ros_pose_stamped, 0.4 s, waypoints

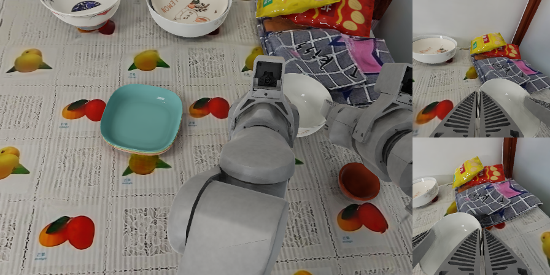R 608 -176 87, 74 -8 -67, -25 -96 -15, 5. L 641 -62 90, 77 -29 -57, -25 -96 15, 6. Camera 265 110 574, 50 -9 -86, -7 -100 7
right_pose: {position: {x: 0.6082, y: -0.1762, z: 0.0872}, orientation: {x: -0.902, y: 0.145, z: -0.406, w: 0.019}}
right_gripper: {position: 0.0053}
left_pose: {position: {x: 0.6414, y: -0.0620, z: 0.0899}, orientation: {x: 0.881, y: -0.080, z: 0.448, w: 0.125}}
left_gripper: {position: 0.0058}

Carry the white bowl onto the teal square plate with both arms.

right_pose: {position: {x: 0.6244, y: -0.0319, z: 0.1164}, orientation: {x: -0.912, y: 0.051, z: -0.404, w: 0.059}}
right_gripper: {position: 0.0000}
left_pose: {position: {x: 0.6319, y: 0.0865, z: 0.1164}, orientation: {x: 0.885, y: 0.013, z: 0.458, w: 0.080}}
left_gripper: {position: 0.0000}
